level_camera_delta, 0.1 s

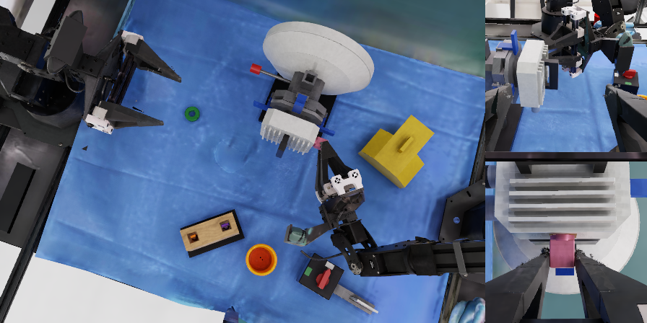R 147 752 178, -31 2 95, 0 -100 2, 17. L -116 628 227, 94 10 -31, -31 -1 -95, 69. Camera 911, 0 98 20, 100 0 0

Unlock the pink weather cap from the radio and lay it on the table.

R500498499480500508483 L500500500500500500500
